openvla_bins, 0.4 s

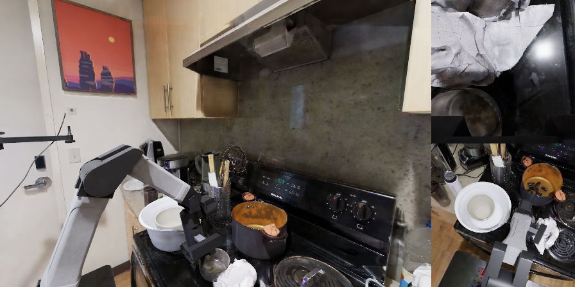R -61 409 586, 25 97 -4, -85 20 -50, 30. Camera 530, -1 -99 -14

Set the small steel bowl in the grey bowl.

129 134 128 128 128 128 103
